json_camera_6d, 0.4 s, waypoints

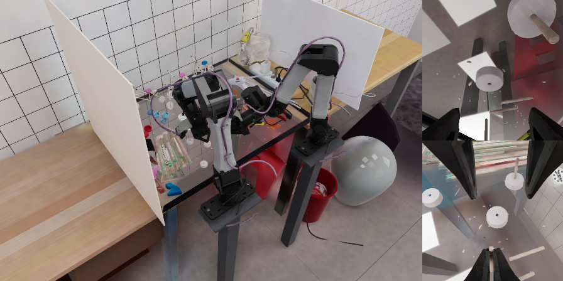R 54 -32 1421, -81 52 26, -21 -69 69, 3. L -25 -24 1420, 32 59 74, -21 -72 67, 55. Camera 1072, 0 -69 -73
{"right": {"position": [0.054, -0.032, 1.421], "rotation": [-0.540, -0.507, -0.671, -0.212, -0.690, 0.692], "gripper": 0.003}, "left": {"position": [-0.025, -0.024, 1.420], "rotation": [-0.924, 0.367, 0.109, -0.206, -0.716, 0.667], "gripper": 0.055}}

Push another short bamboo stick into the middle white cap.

{"right": {"position": [0.038, -0.047, 1.408], "rotation": [-0.459, -0.538, -0.707, -0.209, -0.708, 0.674], "gripper": 0.001}, "left": {"position": [-0.021, -0.014, 1.424], "rotation": [-0.917, 0.384, 0.108, -0.214, -0.702, 0.679], "gripper": 0.056}}
